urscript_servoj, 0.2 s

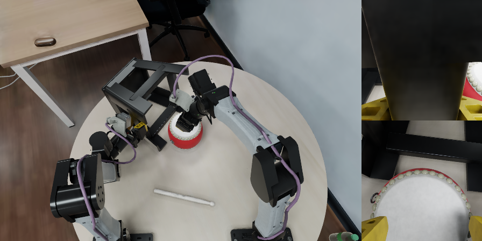R joints 24 111 94 -47 -18 -34, 406 5 153, 26 45 -85, 88 -48 2, 67. L joints 9 103 28 69 44 -4, 405 175 139, 81 -58 -8, -57 -81 14, 40. Camera -34 17 889, 50 0 -87, -4 -100 -2
servoj([0.4226, 1.9300, 1.6423, -0.8244, -0.3073, -0.5871]) # right
rq_move(73) # right
servoj([0.1566, 1.8003, 0.4890, 1.2028, 0.7764, -0.0726]) # left
rq_move(147) # left

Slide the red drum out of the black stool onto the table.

servoj([0.4289, 1.9410, 1.6499, -0.8573, -0.3048, -0.5914]) # right
rq_move(72) # right
servoj([0.1572, 1.8039, 0.4884, 1.2111, 0.7721, -0.0570]) # left
rq_move(255) # left
